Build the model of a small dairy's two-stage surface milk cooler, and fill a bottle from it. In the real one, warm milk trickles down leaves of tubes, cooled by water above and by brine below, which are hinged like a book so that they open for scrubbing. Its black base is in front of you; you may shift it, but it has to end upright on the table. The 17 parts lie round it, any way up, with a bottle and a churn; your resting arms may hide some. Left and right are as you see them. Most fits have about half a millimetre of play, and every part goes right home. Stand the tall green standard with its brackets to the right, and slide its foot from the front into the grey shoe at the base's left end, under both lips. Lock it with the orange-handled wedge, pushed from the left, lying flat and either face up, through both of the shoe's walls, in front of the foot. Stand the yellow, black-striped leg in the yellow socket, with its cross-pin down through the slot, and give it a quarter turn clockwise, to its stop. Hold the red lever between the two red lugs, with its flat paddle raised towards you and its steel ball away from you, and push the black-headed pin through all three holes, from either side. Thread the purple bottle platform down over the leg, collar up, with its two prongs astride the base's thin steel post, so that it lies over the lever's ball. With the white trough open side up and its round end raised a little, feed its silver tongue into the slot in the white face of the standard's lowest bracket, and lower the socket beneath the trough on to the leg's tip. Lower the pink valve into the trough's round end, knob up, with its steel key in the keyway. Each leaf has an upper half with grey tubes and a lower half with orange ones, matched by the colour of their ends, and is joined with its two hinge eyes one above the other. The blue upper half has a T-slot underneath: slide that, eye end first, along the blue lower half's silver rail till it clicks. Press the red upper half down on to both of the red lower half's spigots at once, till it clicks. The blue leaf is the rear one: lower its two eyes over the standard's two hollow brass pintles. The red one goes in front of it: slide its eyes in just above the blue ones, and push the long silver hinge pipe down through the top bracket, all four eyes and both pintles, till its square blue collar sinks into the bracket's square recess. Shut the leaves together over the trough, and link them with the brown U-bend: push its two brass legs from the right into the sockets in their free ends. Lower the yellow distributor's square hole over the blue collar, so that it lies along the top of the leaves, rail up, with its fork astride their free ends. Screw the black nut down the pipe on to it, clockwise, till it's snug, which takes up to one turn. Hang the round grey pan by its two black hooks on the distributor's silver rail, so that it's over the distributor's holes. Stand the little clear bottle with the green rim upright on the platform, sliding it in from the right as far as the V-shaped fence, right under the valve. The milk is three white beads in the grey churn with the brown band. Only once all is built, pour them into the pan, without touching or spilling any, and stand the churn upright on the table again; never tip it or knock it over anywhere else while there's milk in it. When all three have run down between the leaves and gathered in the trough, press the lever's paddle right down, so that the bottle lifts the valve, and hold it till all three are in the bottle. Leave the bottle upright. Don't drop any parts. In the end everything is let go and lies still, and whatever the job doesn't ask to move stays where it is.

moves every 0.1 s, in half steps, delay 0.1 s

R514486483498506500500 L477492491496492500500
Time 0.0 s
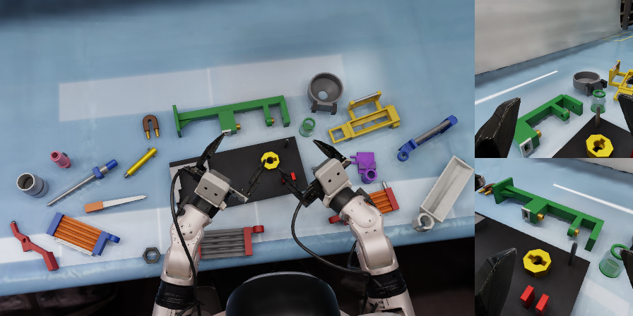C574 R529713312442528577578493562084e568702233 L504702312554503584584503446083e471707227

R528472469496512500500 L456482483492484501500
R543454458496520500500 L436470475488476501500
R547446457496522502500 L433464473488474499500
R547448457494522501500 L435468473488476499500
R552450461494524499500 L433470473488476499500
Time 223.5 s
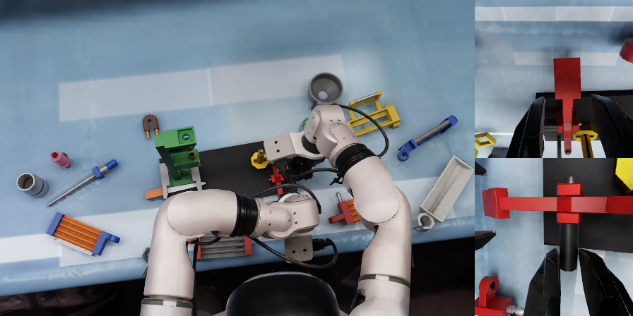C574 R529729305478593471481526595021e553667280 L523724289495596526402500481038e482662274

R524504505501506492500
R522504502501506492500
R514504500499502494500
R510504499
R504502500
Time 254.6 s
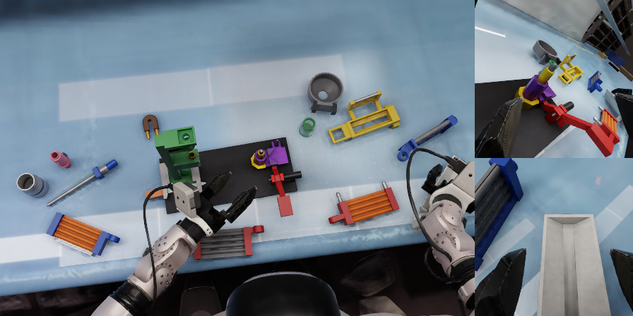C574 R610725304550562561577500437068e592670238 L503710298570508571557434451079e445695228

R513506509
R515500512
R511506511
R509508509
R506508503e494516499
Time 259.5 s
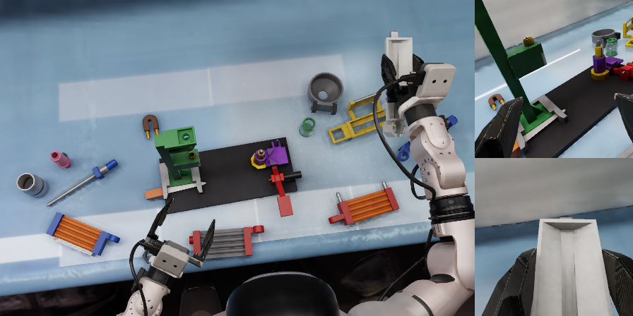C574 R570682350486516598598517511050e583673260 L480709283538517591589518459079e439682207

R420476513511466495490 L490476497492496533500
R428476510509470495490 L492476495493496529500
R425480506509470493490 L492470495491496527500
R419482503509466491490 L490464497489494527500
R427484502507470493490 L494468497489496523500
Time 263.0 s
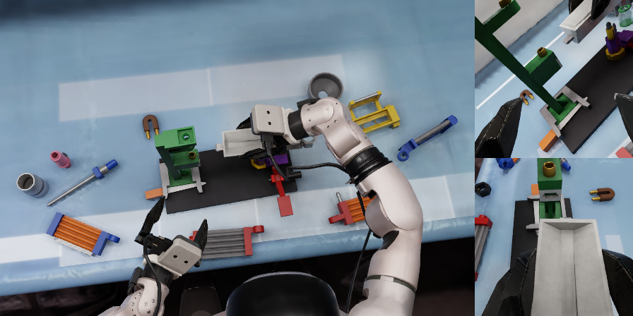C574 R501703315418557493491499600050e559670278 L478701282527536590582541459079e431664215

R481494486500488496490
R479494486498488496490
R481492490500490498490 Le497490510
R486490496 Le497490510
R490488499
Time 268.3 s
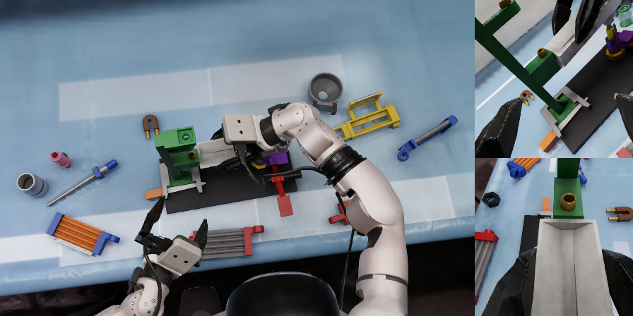C574 R490704310419557486483499599050e552670279 L478701283527535590581541459079e431663216

R502504500497500508490
R502504500497500508490
R502504500497502508490
R502506500497502508490
R502506500497502508490
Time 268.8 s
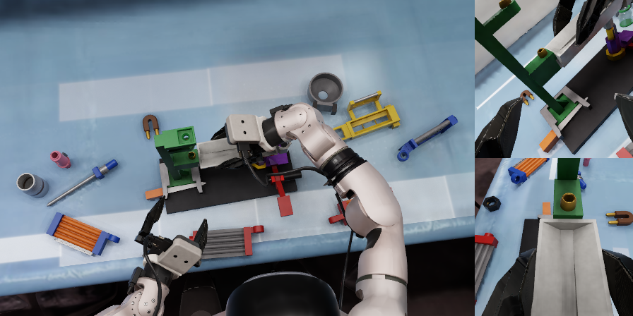C574 R490704310416552486483499599050e552672279 L478701283527535590581541459079e431663216

R502506500497502506490
R502506500
R502506500
R502504500
R502504498
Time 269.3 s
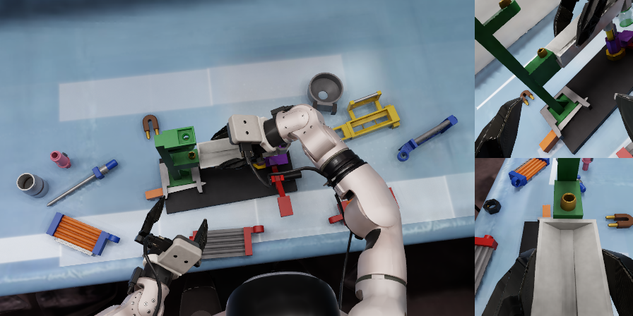C574 R490705310414550486483499599050e552673278 L478701283527535590581541459079e431663216

R502504498
R502504498
R502504500
R502504500
R502504500
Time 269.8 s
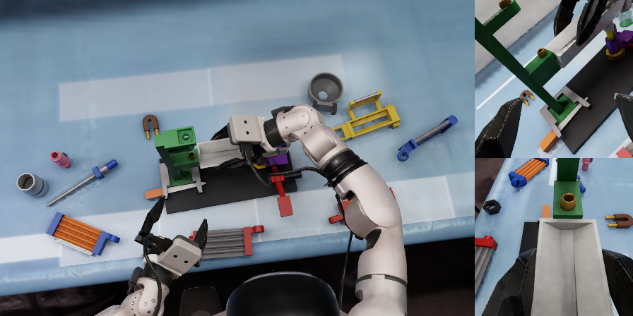C574 R490705310414549486483499599050e552673278 L478701283527535590581541459079e431663216

R500504498
R500504498
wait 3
R500502500500500500516
R500502500500500500516
R500502500500498500513
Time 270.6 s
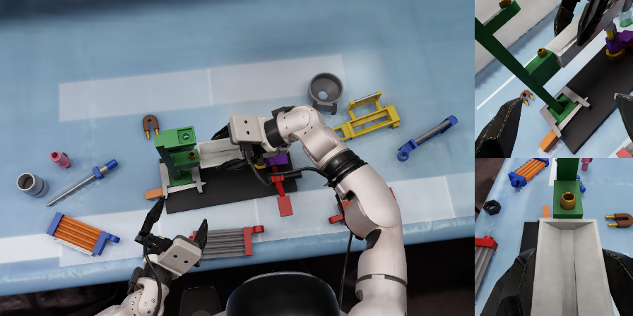C574 R490705310414549486484500599057e552673278 L478701283527535590581541459079e431663216

R500492502
R498490504
R498492502
R500494502
hold
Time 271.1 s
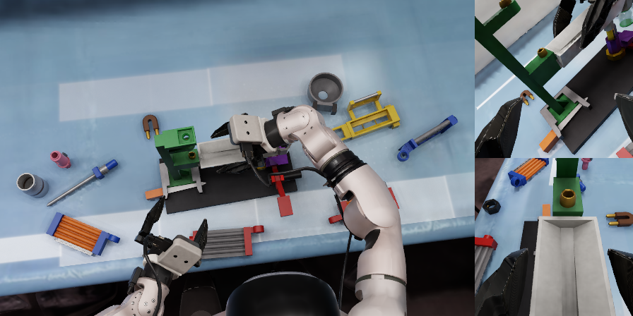C574 R490705310414549486484500599064e552673278 L478701283527535590582541459079e431663216

hold
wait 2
R514492504
R524486505
R526482503
R514486500
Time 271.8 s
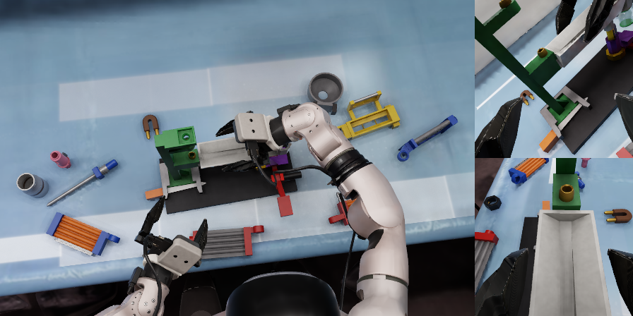C574 R493704311415550486483499599064e554672278 L478701283527535590582541459079e431663216

R520482502
R532476505
R526480505
R508486501
R498494498
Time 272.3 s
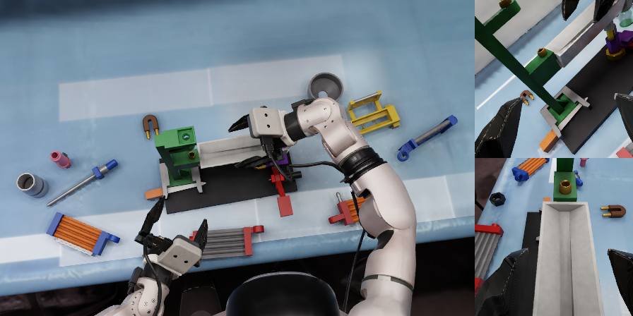C574 R498701312415550486483499599064e557671278 L478701283527535590582541459079e431663216

R498494500
R498494500
R500496502
hold
hold
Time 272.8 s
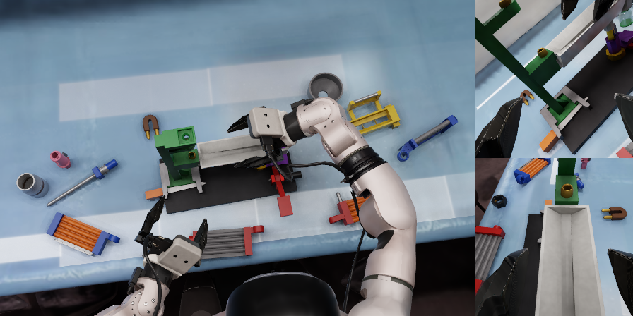C574 R498701312414549485483499599064e557671278 L478701283527535590582541459079e431663216

hold
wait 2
L483500512503486492500
L467500525504472486500
L452502531502462480500
L448508531500460480500
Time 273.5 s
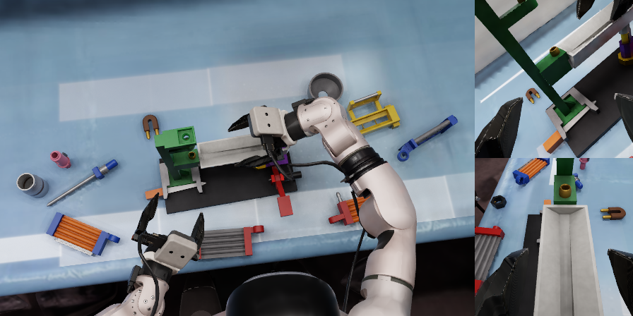C574 R498700312414549486483500599064e557671278 L475700285520532593587537469079e432667216

L442514532498458480500
L440514534500456482500
L430520535498458486500
L424522536497458490500
L441516528497470494500
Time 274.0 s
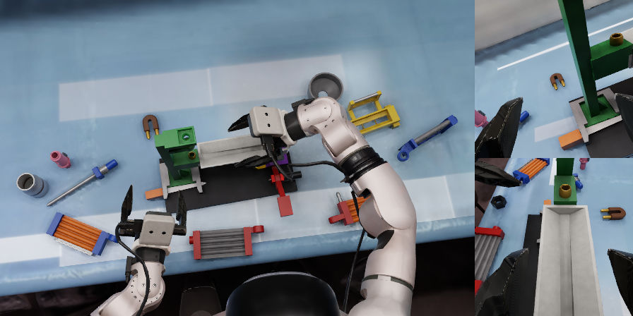C574 R498700312414549486483500599064e557671278 L462703293495531595597523498079e434676216

L441514526498470496500
L431514527498468496500
L433514527498470496500
L427514526496468496500
L423512526497466494500
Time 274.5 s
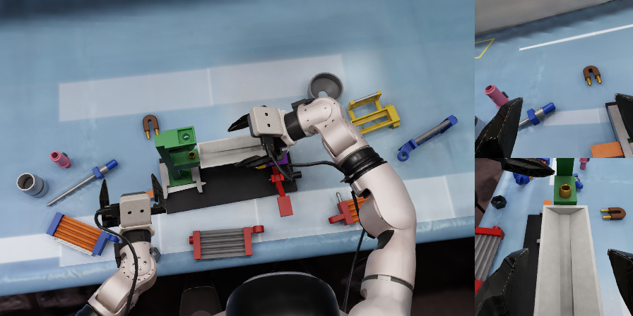C574 R498700312414549486483500599064e557671278 L450707299475534591596519519079e435681219

L427510522499468494500
L424510518499468492500
L418510517499466490500
L430508514499470490500
L428512512498468486500
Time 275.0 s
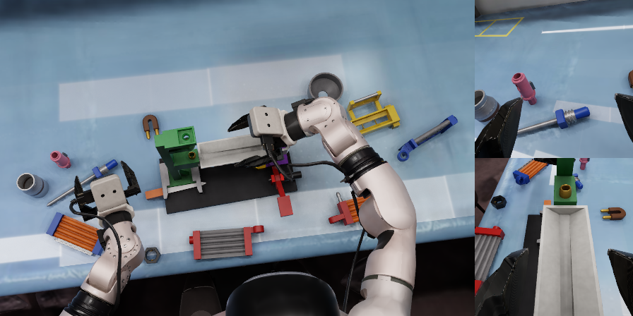C574 R498700312414549486483500599064e557671278 L435710303457538582590514541079e437684223

L426514512498466484500
L439510509500472486500
L447512506500476486500
L455512505500478486500
L457512507500480486500
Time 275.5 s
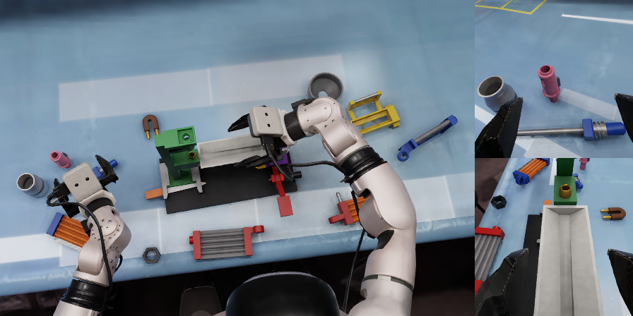C574 R498700312414549486483500599064e557671278 L423714305446545571581506558079e438686227

L463510506499482488500
L473504505501488492500e509510511
L481502508503492494500
L481498510
L479496512
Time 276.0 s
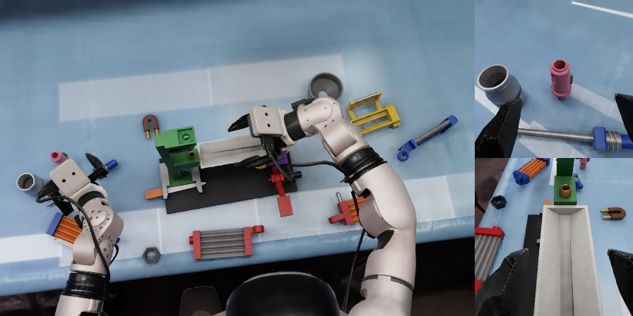C574 R498700312414549486483500599064e557671278 L418718306444551565576500565079e440688230

L481498512502496500500
L483498512
L483500512
L489498509
L493496507
